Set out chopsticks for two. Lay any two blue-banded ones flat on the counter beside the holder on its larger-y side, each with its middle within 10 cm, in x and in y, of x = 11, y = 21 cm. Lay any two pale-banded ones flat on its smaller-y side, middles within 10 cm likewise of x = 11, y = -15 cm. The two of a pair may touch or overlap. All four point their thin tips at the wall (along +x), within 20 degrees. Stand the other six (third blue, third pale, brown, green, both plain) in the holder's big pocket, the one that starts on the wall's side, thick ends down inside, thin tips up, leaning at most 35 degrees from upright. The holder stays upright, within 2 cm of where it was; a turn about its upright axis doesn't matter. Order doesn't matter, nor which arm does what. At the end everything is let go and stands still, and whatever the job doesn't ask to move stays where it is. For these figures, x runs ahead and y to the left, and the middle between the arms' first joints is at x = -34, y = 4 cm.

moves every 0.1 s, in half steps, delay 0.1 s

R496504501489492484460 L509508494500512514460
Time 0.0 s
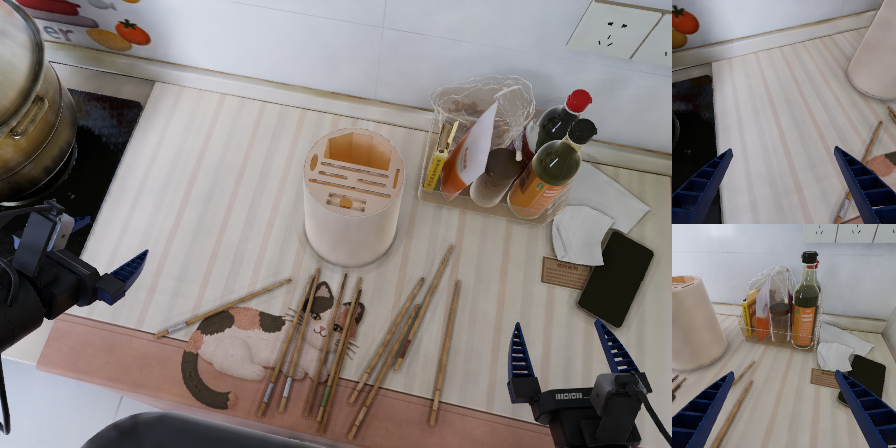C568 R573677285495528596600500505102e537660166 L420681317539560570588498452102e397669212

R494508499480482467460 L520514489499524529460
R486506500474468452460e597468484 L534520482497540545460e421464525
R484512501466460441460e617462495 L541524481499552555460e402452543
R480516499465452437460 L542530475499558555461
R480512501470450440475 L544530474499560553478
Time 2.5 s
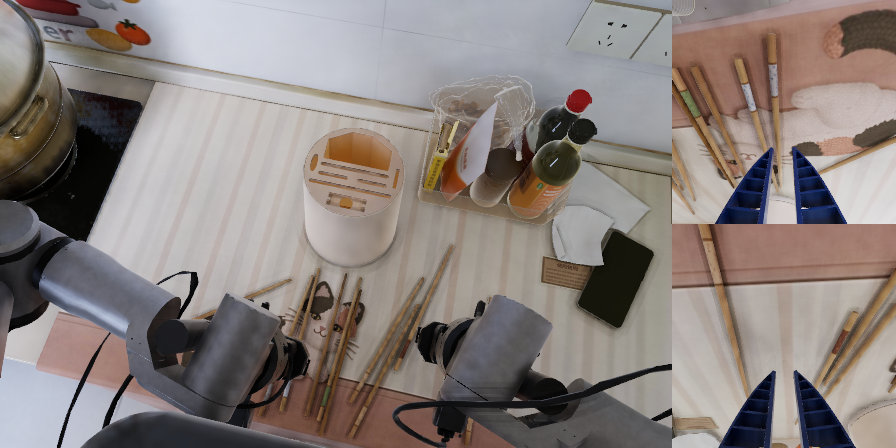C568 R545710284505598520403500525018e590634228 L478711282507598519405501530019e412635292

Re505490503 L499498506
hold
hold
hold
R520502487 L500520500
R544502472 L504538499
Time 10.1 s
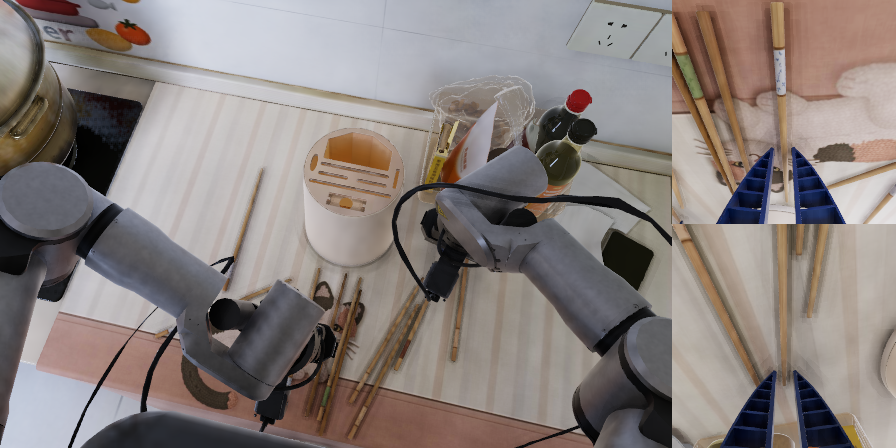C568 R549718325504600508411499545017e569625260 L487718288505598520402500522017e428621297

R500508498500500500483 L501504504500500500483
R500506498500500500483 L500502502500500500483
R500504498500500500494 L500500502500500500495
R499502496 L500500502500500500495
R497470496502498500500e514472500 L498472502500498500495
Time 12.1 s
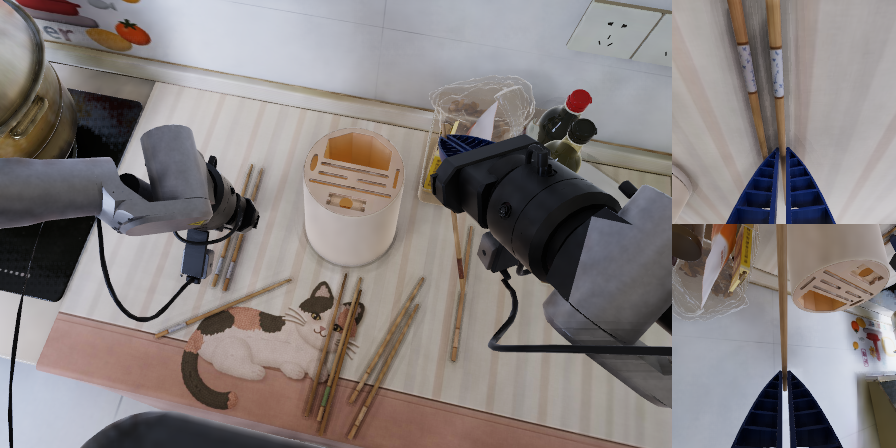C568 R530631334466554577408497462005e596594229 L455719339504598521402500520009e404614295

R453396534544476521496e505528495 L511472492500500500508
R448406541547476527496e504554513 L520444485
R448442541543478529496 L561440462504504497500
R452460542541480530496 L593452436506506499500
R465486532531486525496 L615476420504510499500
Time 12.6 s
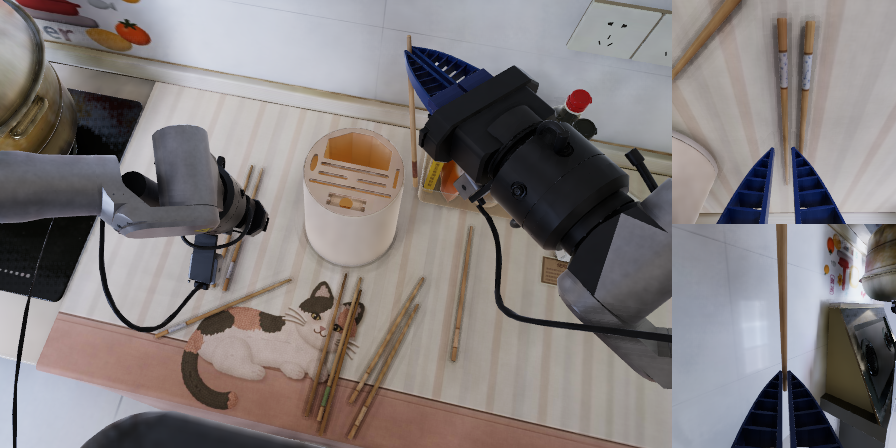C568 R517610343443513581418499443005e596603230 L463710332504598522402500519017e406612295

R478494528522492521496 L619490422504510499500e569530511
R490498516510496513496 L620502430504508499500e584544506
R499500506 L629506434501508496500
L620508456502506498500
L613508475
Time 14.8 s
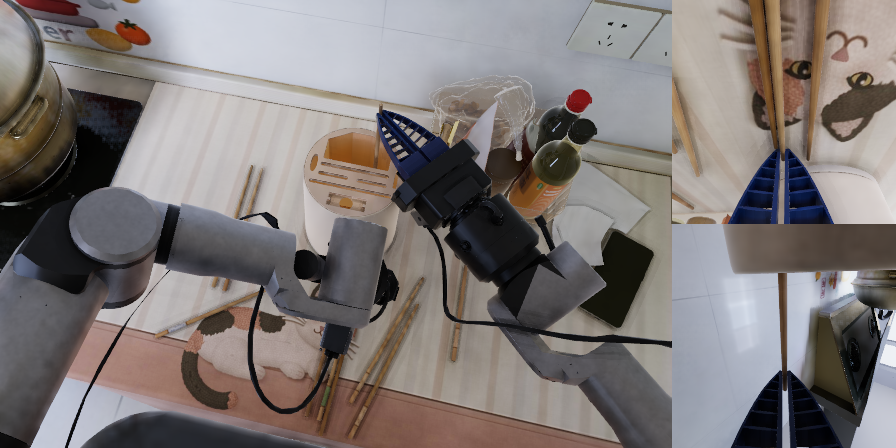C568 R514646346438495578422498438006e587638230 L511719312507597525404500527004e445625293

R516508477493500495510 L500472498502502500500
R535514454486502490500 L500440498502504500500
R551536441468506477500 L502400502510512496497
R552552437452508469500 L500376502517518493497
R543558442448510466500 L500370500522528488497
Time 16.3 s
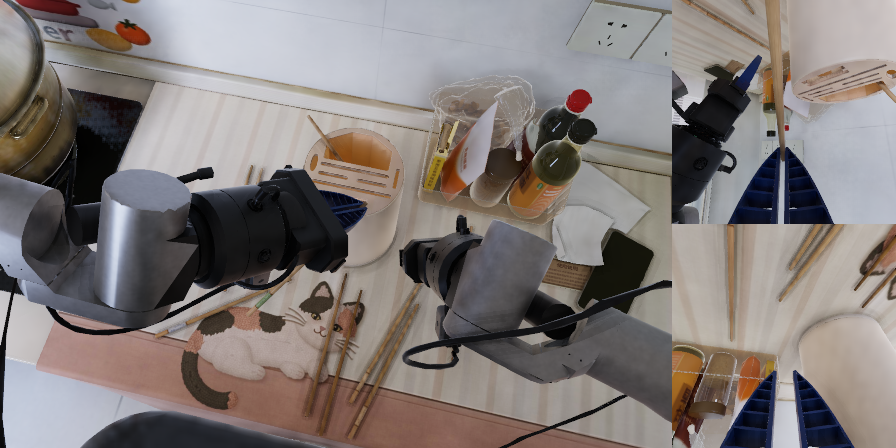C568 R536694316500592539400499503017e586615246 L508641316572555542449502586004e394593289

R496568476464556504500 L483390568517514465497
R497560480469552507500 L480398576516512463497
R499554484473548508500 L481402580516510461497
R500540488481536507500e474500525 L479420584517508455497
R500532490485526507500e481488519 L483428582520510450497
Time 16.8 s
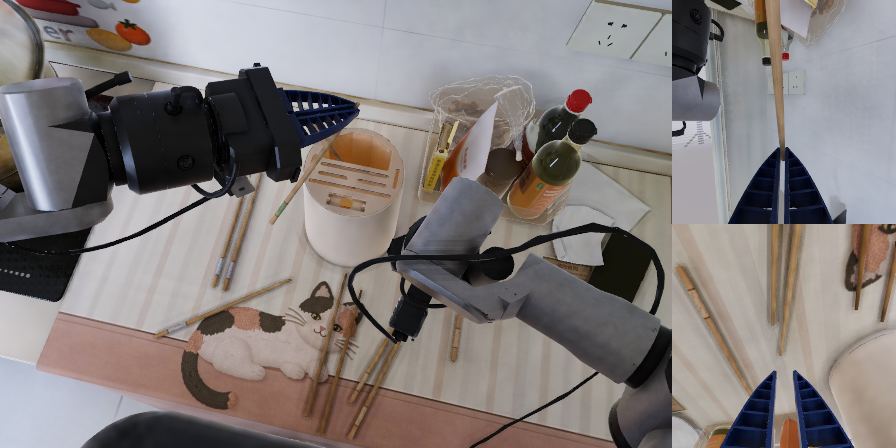C568 R535707311505599513410499544017e576623256 L505616332590522537461503592004e382595282

R504514499492512501500 L485458571518508450497
R502504500 L490470560516506451497
L491490544510504462497
Re499478506 L493496534508502472497
Re499478506 L499500516504502485497
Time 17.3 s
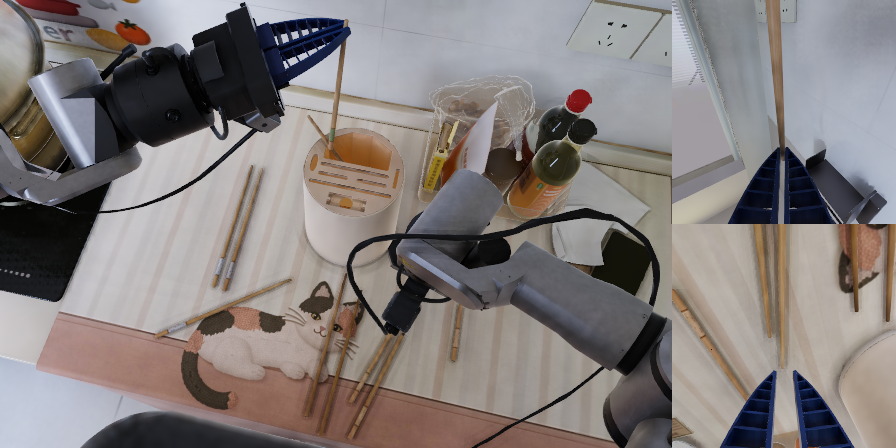C568 R534710310503600508414499551017e574621258 L503606347593480531469502595004e385615286

R509498503 L499502506
R502502498 L500498500
hold
hold
hold
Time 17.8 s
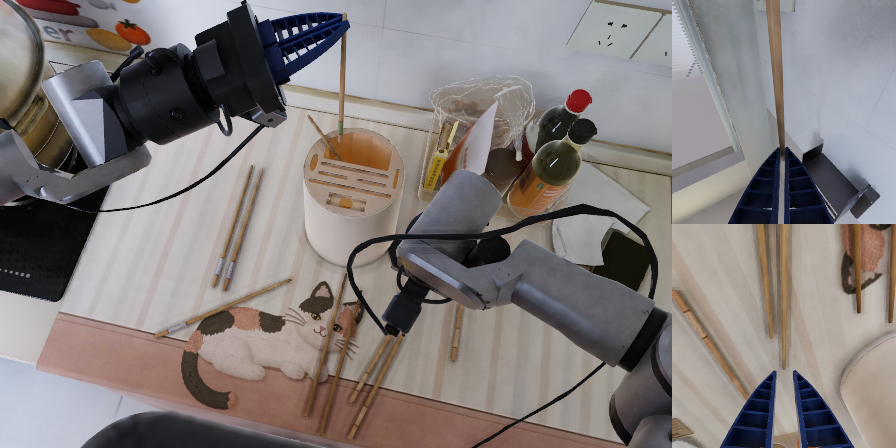C568 R535710310504600508414500551017e574619259 L502606348592476530470503595004e387618287

hold
hold
hold
R500520500 L498524498
R500540498500502500500 L495550497
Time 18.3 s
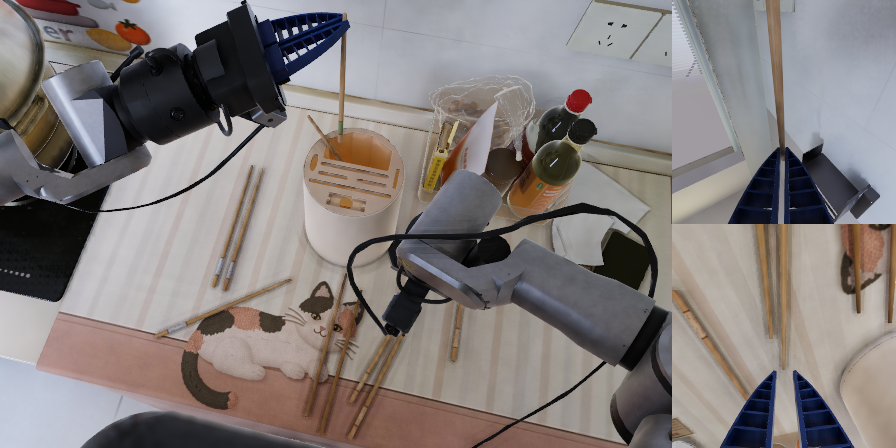C568 R535711310504600508414499551017e574619259 L502607348592475530470502595004e387619286

R499544494 L493584497
R499536494 L491602497
R499524496 L491610497
R499516496 L491610497
R500508498500500500483e497492505 L493598497e516558485
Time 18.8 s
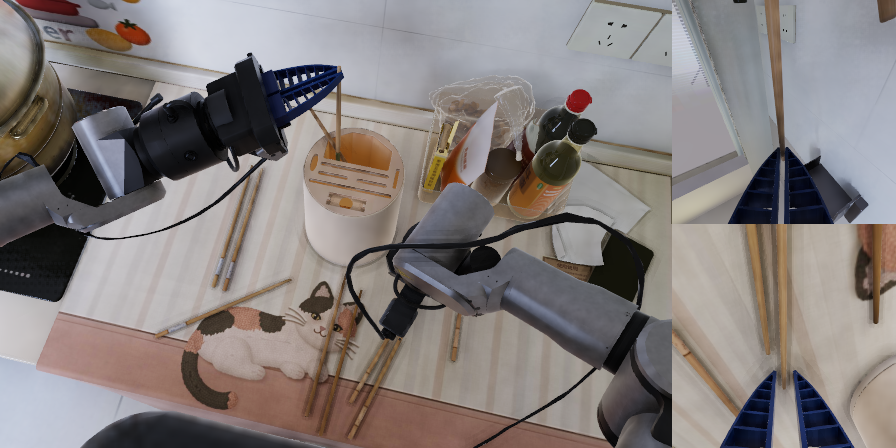C568 R535719310504600508415499552017e572623259 L501631347592475530470502595004e390630284

R500504498500500500483e499488504 L493590497e516554485
R504500501502500498494 L492564499
R502500500 L494548499
R500468500502498500500 L498524498500500500514
R500438500502496500500 L498510500500500500514
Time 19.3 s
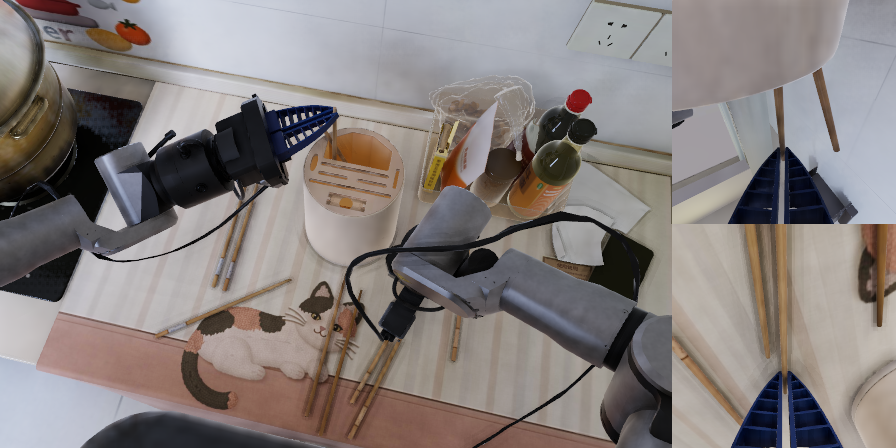C568 R535718309505600508415500552005e572620259 L500645346592475530470503595006e392638282

R500400512511486494496 L474508488497498509510
R500378512519478491496 L447516476493498517500
R498370514527470490496 L435536462486494537500
R499374516533464489496 L441556451480490552500
R496382515537458492496e542424457 L456564442475490557500
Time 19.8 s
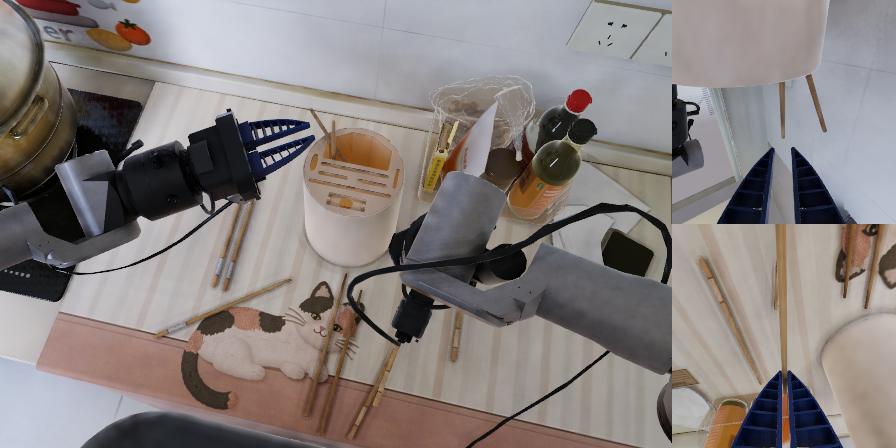C568 R535692312508597524407499536005e579607255 L490651341594496535466504594017e381629278

R498390514539456494496e547432442 L469568444473490557500
R499394516540456497496 L477566447475492557500
R493396519541456501496 L479568449473492557500
R490394526539458506496 L482572450473494557500
R486394529536460508496 L484576450475498557500
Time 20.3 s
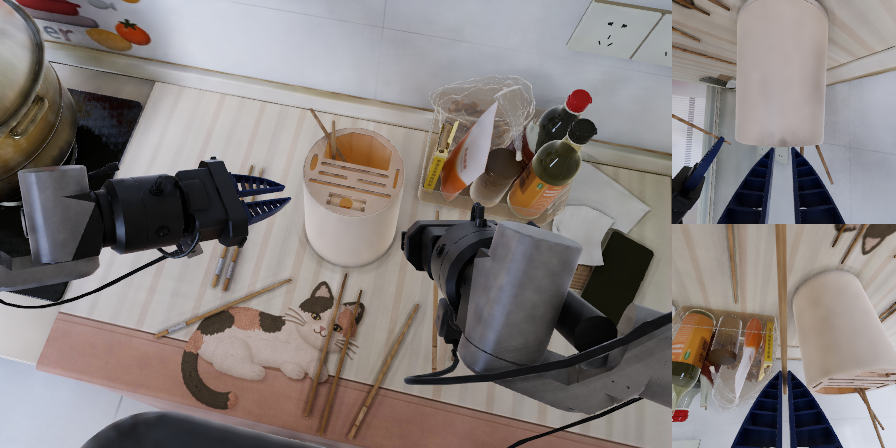C568 R533664317493581558400496494005e591592240 L482671328577553536454506588017e375607277

R484392541534464511496 L488584453477504557500
R480394548532464511496 L493592457479508554500e585474559
R477394557528468512496 L492594465479508554500
R472392565527472514496 L491596467479508556500
R467390570531474517496e499514516 L493586471480506550500
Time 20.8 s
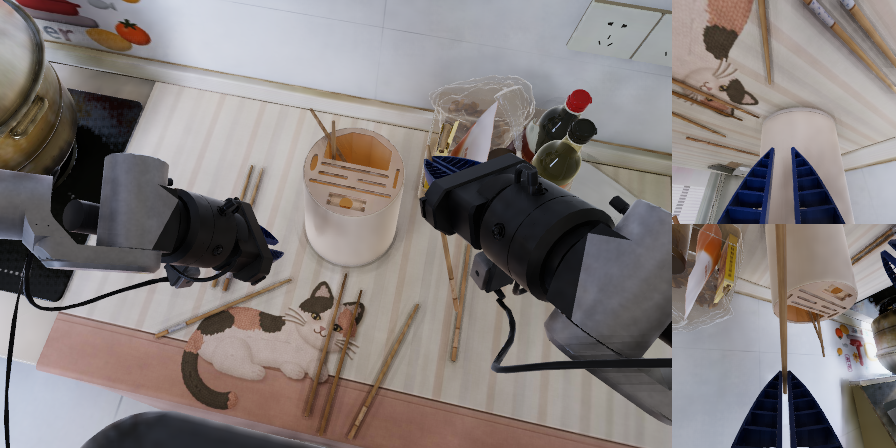C568 R527637329463561570409494458005e595587227 L479695316540590518455502589017e394599290

R465396571534476519496e498526527 L496578474481506546500e595550533
R468412564539482528496 L495558483485504535500e570556521
R471422559544486535496 L501544482488502524500
R478454540542492536496 L499524492494502513500
R487470531540498536496 L502508498
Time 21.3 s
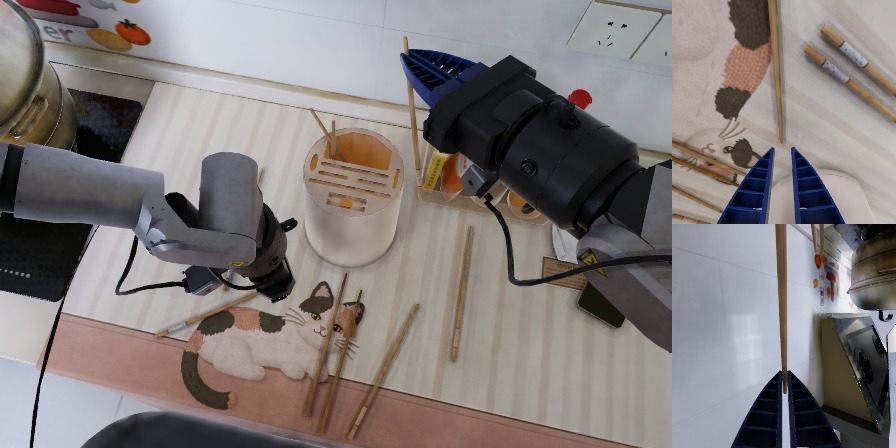C568 R518611345440521577421495439005e595594232 L477710311509600504459500591017e415607297

R488492514529500526496
R493502507520500521496
R497502505510500513496 Le494512499
R498506502 Le494512499
hold
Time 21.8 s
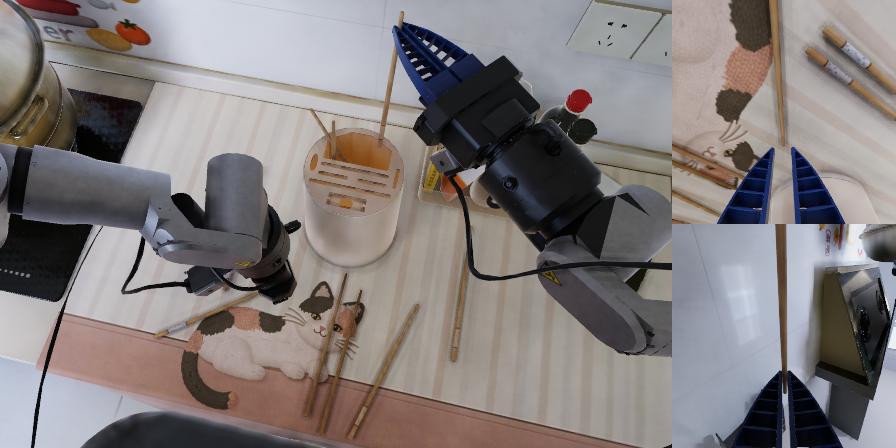C568 R516608348438493579422494438005e594605236 L477711310508600504459500591017e416608298

hold
hold
hold
hold
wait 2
R499528496 L502520500500498500500
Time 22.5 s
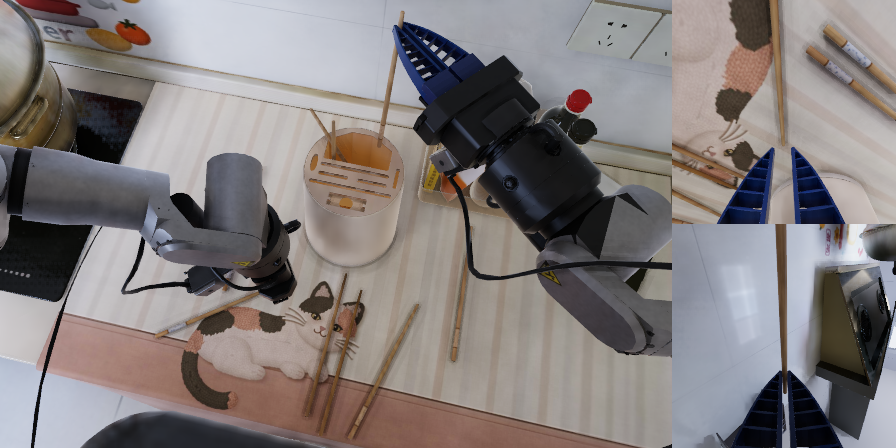C568 R516608348439493579422494438005e594606236 L477711311508600504459500591017e416609298

R499552494 L502540498
R499590494 L501544492
R501604494 L501536494
R501616494 L502522498
R503614493 L501512496e496520499
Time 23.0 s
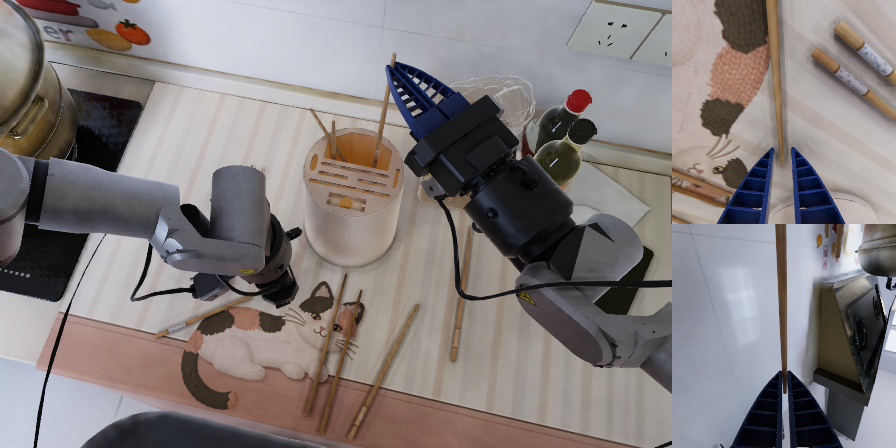C568 R515625347438492578422494438005e593613236 L477718311508600504458499591017e417614297

R501604492e488560498 L502506498500500500484e493516497
R501594494e485556496 L503504495498498498484
R504566497 L502502498500500500495
R504550497
R502528498498500498514 L502468498500500498500
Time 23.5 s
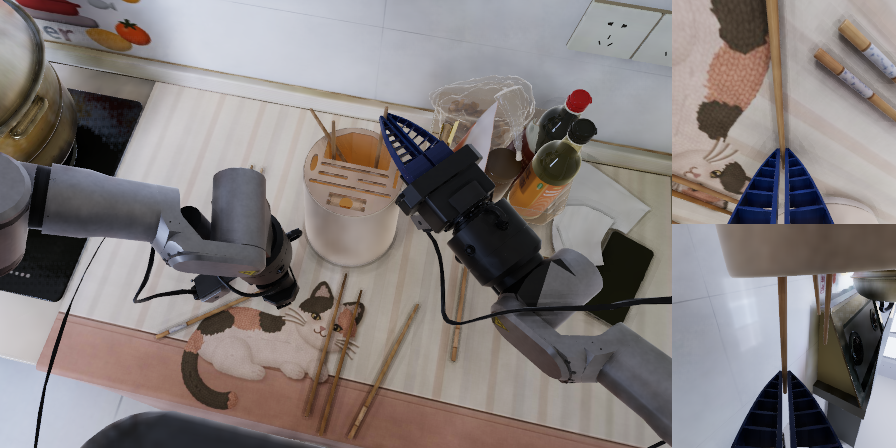C568 R515647345438493578422494438005e591624236 L477719311508600504457499590004e415614297

R502514498498500498513 L501436496
R521506478493500495510 L509396505506498489497
R537506455488500490500 L513374506511496480497
R555520440470502479500 L515364508514496471497e419448477
R560530433457500471500 L517366507515494467497e414460470
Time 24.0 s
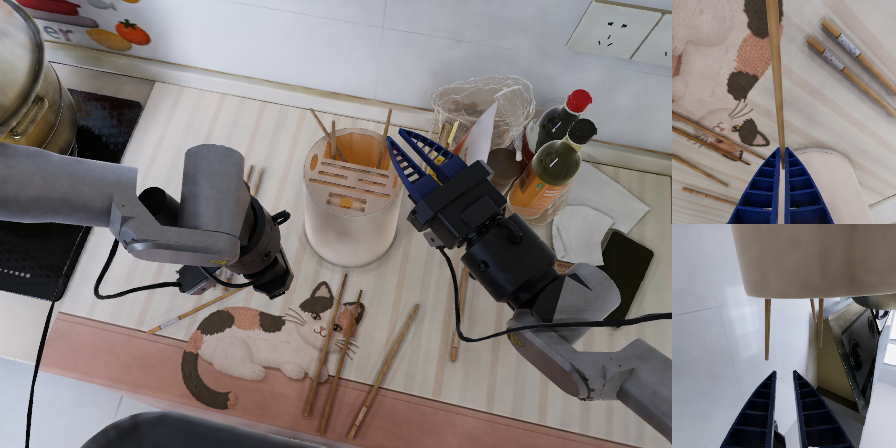C568 R520650339438503579421492439017e593620232 L479698311517598509455500589004e406604295

R553528443452502465500 L517370505518492463497
R543532456449504462500 L521372507522494460497
R519544458450508466500 L520372513524494460497
R508556462452512465500 L521372519523494458497
R484570464456518469500e487510545 L521376527523494458497e439490451
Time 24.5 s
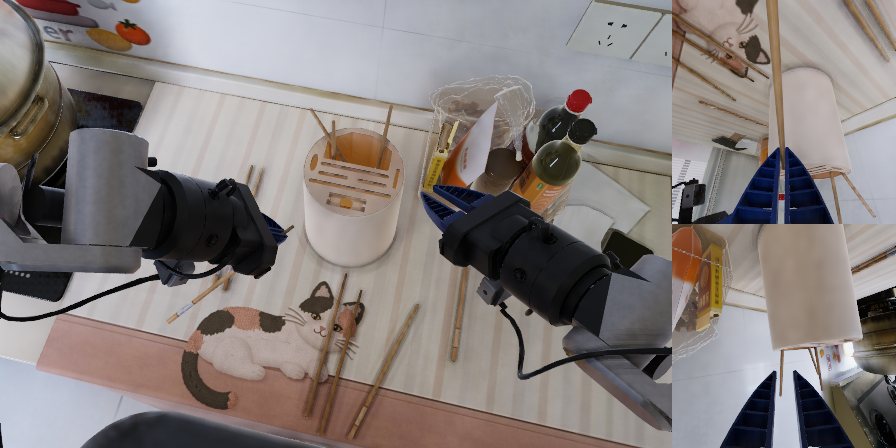C568 R531662326452556567415489448017e598600225 L484664314549583527449501586004e386594285

R466576465459520472500e476528573 L520380535523494458497e448498458
R452580465462524478500 L521384543519496458497
R450584468462530480500 L521386551519496458497
R447584464463532484500 L521390565519496458497
R452582465463536486500 L522396569518498461497
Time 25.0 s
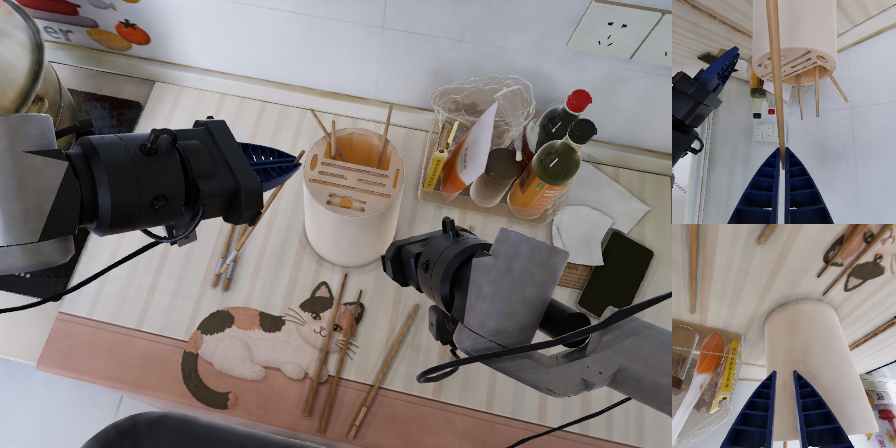C568 R523684316482586547403494476017e589609244 L490633325574552543447505585004e376593276

R456582465464540488500 L525404577519500458497
R456580465464540492500 L531410580521502456497
R462572468467538495500 L534436573519502458497
R467564471469536499500 L538452569521504458497
R476548480478528502500e452502528 L531480552517504467497
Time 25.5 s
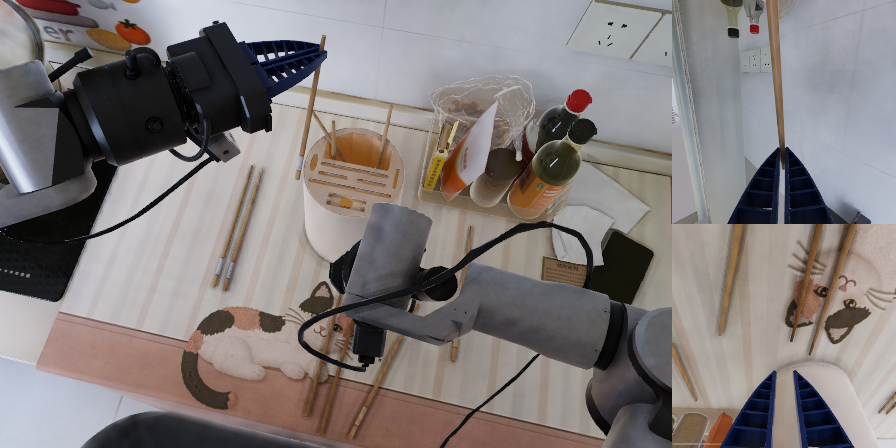C568 R512706306501599516401498517017e568620262 L499609346588506548452507587004e379605280

R485538482484522501500e467490522 L523496541512502476497
R500516498493510497500 L513498518506500487497
R500504500 L505500505
hold
L504500497
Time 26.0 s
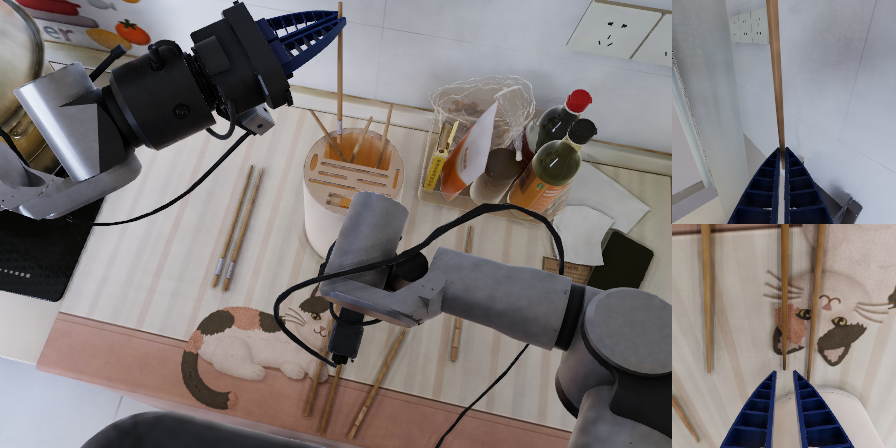C568 R509710304502600509403500526017e562621266 L502609352588495548453508588004e384619284

hold
hold
hold
hold
R500520498500502500500 L499524496
R498540498 L497550494
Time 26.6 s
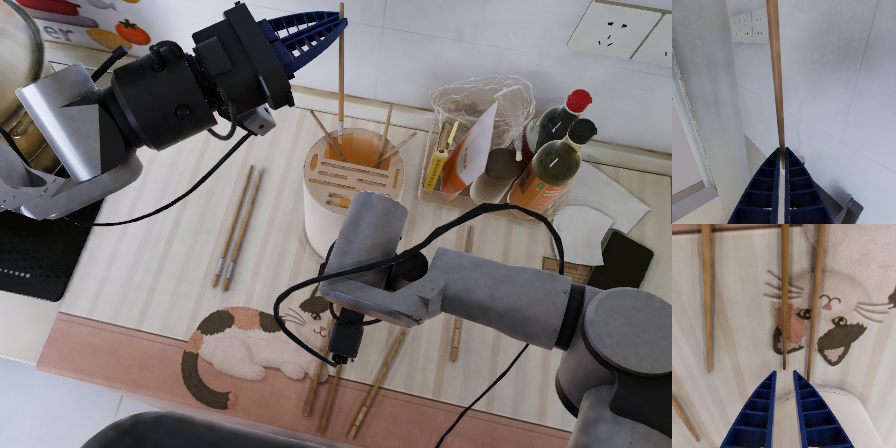C568 R510711304502600509403500526017e562621266 L502609351588494548453507588004e384621284

R497544494 L499582492
R499538494 L497598492
R499524496e493494505 L495608495
R499514496e493486507 L495608497
R503504504502500500483 L495596497
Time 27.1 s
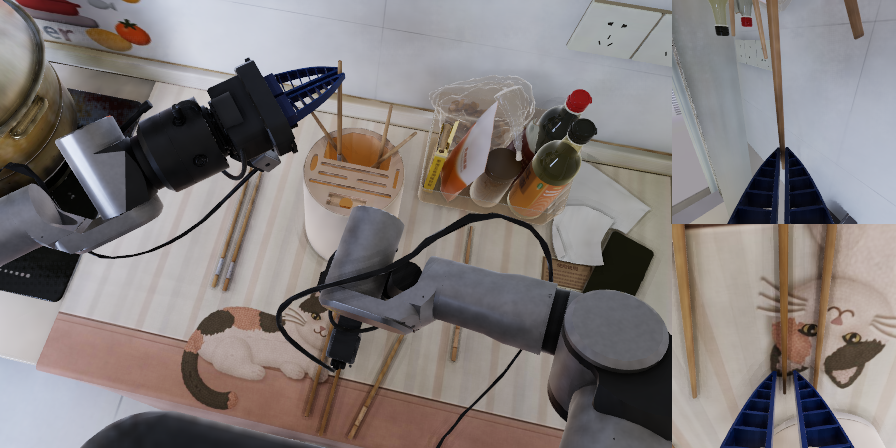C568 R509719303502600509404499527017e560624266 L502631349588494547453507588004e385635279

R500502502500502500483 L495590495
R500500500500502500494 L497566496
L497550496
R500466500502498500500 L498524498500500500514
R500434502504496499500e511448508 L500512500498500500514
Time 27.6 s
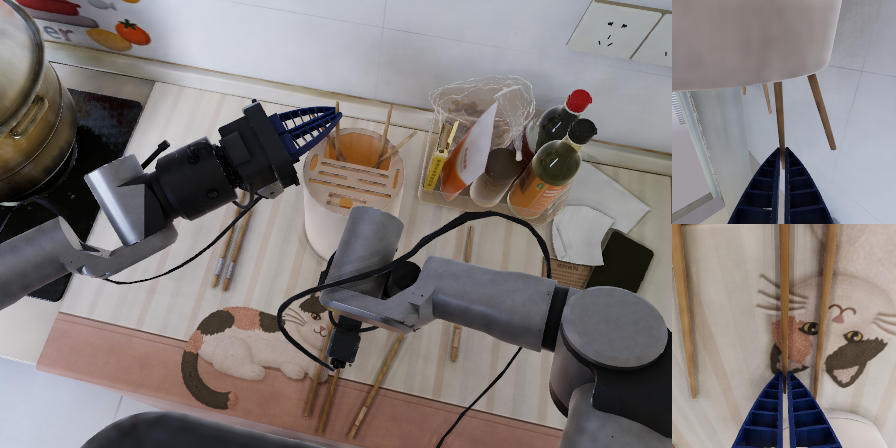C568 R510717303502600509404500527004e561620266 L501648348588494547453508588007e385642275

R498392514512488498497e519422507 L473506484495500509510
R503372520517478495497 L446508466490500516500
R502364524526470496497 L431522451482500535500
R503364528530464499497 L433534440472500553500
R505370528535460500497 L449538439470500562500
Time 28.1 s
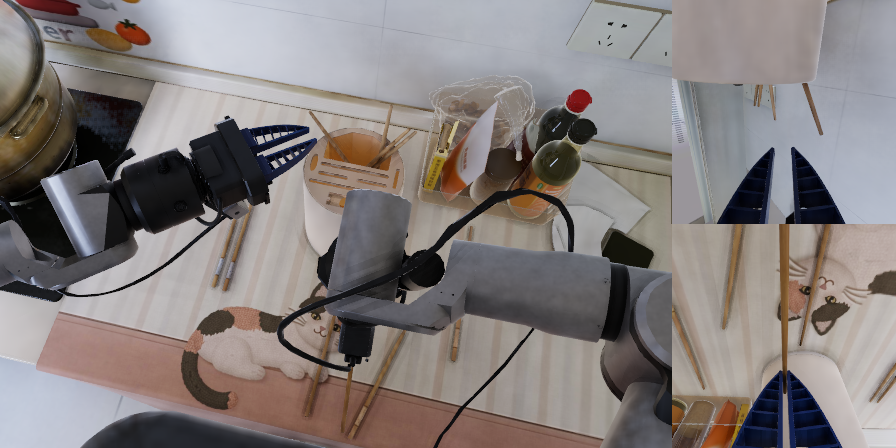C568 R510691306502597523400500509004e567604265 L490652341587516547451509587017e377631273

R505374530537458502497e555424450 L469538446471500557500
R501428516523476502497e531448468 L483520468485500535500
R504426522525478504497 L493532471484494537500e531440527
R503404528532466507497 L497564458470486552500e556456547
R507376543540466512497 L520570448468482550500
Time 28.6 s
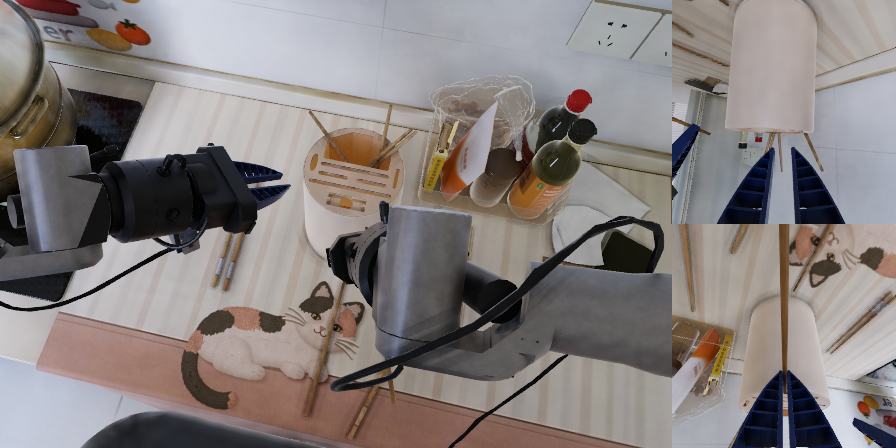C568 R511666313489588546402499478004e578590255 L483664329566563541443507582017e378603279

R506376548541470516497 L530578450469474544500
R508380551541476518497e552500424 L541592453470468539500
R509384557542480519497e542508434 L546596460471462535500
R508388562542484521497 L548600462474460527500
R511388567542488521497 L548602462475456522500e635568518
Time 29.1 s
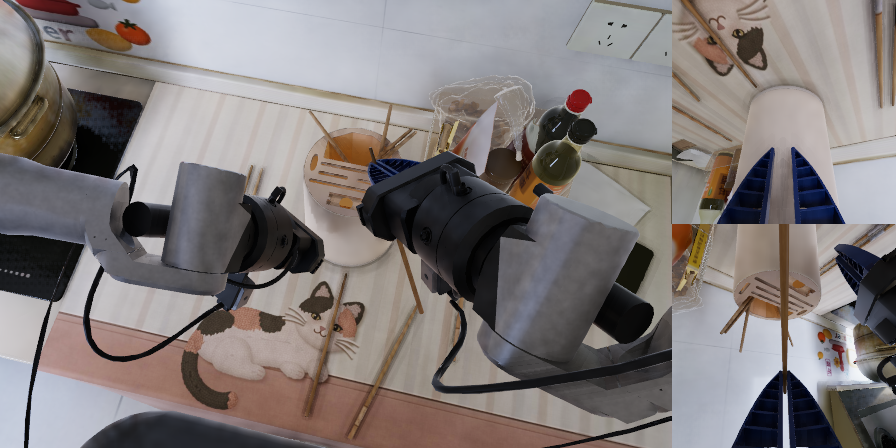C568 R511634326462561569412499453004e591588237 L492687318527591531420503559017e408608295

R509398569543488525497 L545598464477456518500e618568503
R508406572546488531497 L545590466480460511500
R509438565544488533497e511586508 L533570478485468509500
R506460560540488534497 L521554482489476506500
R507488545527492530497 L509526492494488503500
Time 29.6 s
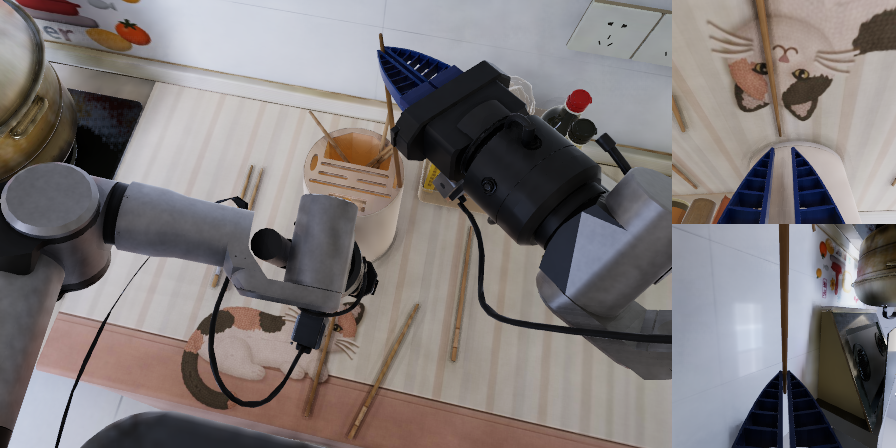C568 R511609343442516580419501441004e595597233 L503708310507598520404501528017e434621296

R507500533520494523497 L499510496e514486500
R505502517510496513497 L496502503e509482503
R505504507 L497498509
L497498507
L497500505
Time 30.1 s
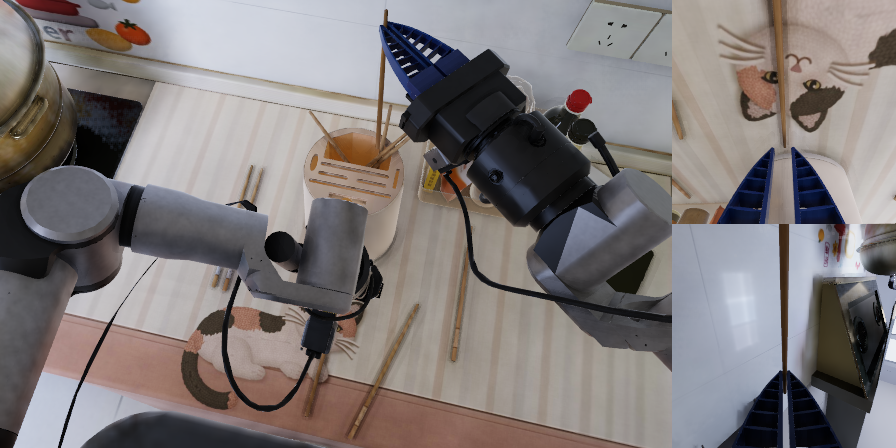C568 R512609349438499578422498438004e593614237 L503711309505598518403501525017e437621296

hold
hold
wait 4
R500524498 L502520498
R501550496 L504540497
R505584493 L501544494
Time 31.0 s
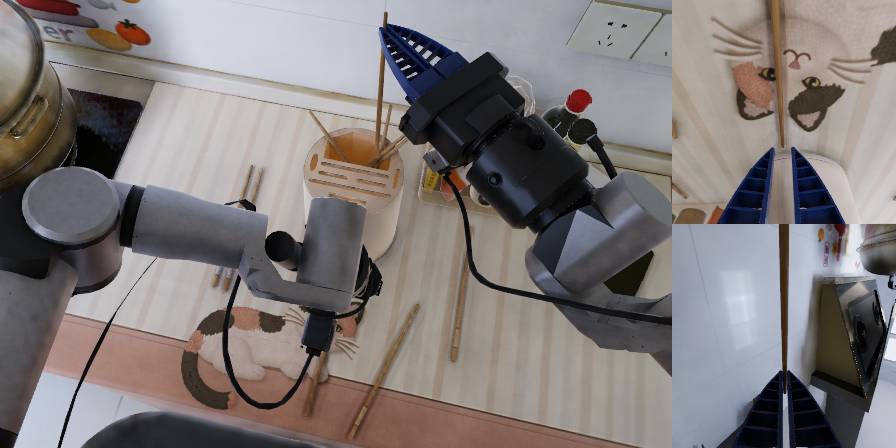C568 R512611349438498578422499438004e592617236 L503713310505598519403501525017e437622295

R509600490 L499534494
R509610490 L499522496
R509610490 L501514496
R507598491 L504506497500500500484
R507588493 L501504496500500500484
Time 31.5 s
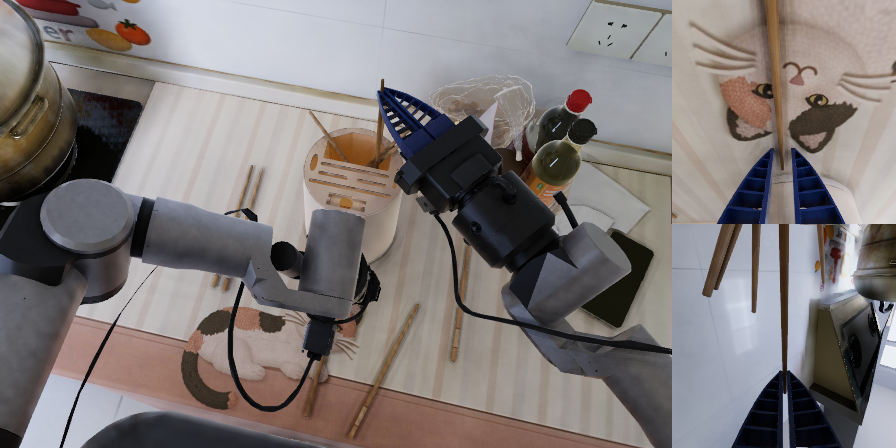C568 R514638346438498578422498438004e589634231 L503719310505598519403500524006e438626294

R505566495 L501502496500500500495
R503552495
R502528498498500500514 L501472496500504500500
R500514498498500500514 L501442496
R516506475495500495510 L506400499506510497498
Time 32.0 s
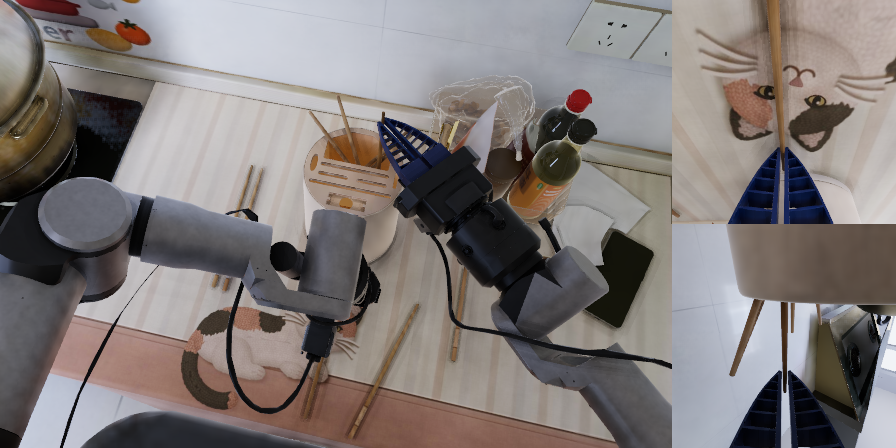C568 R515648345438498579421498438011e587639228 L503716309505598518403500525004e438623295

R533508452490502489500 L505378495510518496498
R551520429476506478500 L507368493513528494498
R555530414465508469500 L507370491515532491498e467406507
R549536413459510462500 L508374487516538489498e460408503
R541544414453510459500 L508374489518542489498
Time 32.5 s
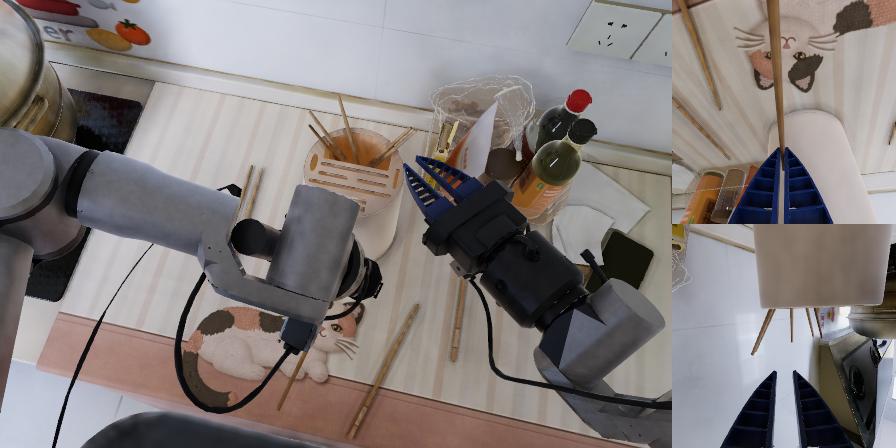C568 R527654328446530579417499444016e597620218 L504683306516595527413501549004e428604297

R527544419451508461500 L507378495519540483498
R524546425451508461500e498410511 L508376501521540478498
R508552428452508465500e494468527 L505380517524534474498
R495556430451510472500 L507382529525530467498
R483562434451514476500 L502390546524524464498
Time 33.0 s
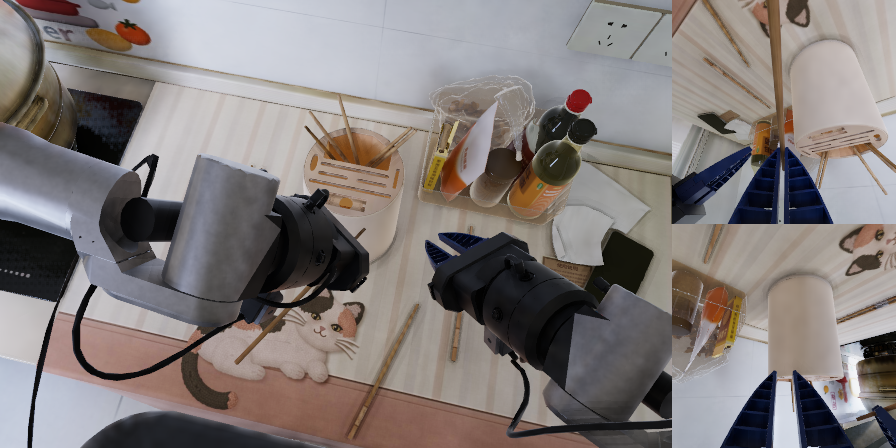C568 R532668310468574560412500452016e599599220 L506655308542584534433504574004e412591295

R477566437452516478500 L500396559524518462498
R471572436459526484500 L496406572526512459498
R472576440468540489500 L497412578525508457498e426534472
R469580436472546492500 L494422584525504457498e439544476
R470578440479550495500 L492426588525502455498
